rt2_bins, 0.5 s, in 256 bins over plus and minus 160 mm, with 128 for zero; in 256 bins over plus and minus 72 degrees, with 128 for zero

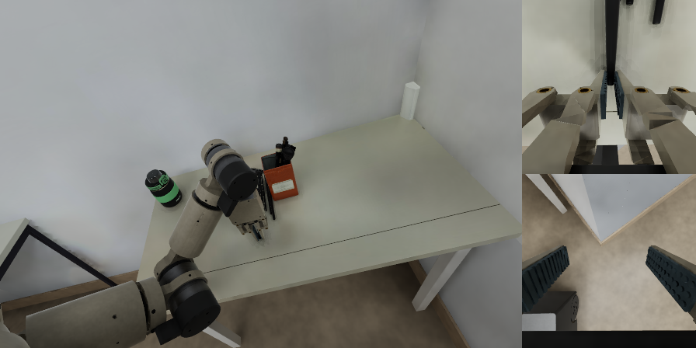R 450 -433 -202, 41 -2 -91, -1 -100 2, 76. L 527 332 29, 1 0 -100, 58 -82 0, 8. Base. Head 32 50. Camera 297 22 624, 51 49 -70, 47 -84 -25

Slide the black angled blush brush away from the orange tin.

0 128 128 128 128 128 128 0 69 85 123 128 128 128 255 128 128 128 128 128
